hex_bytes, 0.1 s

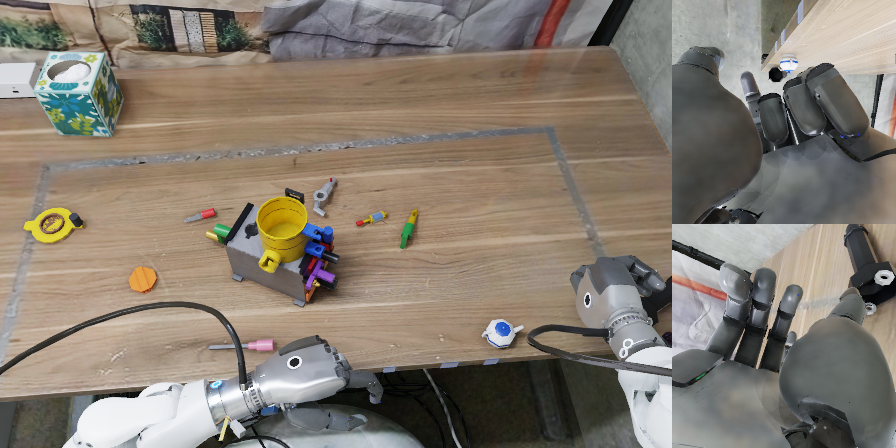R 427 750 375, 51 79 33, -52 -2 85, 72, tips -64 122 240, -63 212 239, -92 134 186, -105 129 163, -107 127 139. L 45 811 215, 63 77 -4, 55 -41 73, 22, tips -70 145 218, -69 178 218, -36 153 135, -15 153 131, 1 157 123. Camera 876, 0 84 55, 100 0 0

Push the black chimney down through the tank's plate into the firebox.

7F27BD8528007D07F83CE800800800800800800800800800800800800800800800800800800800800800C16800800800800800800800800800800800800800800800
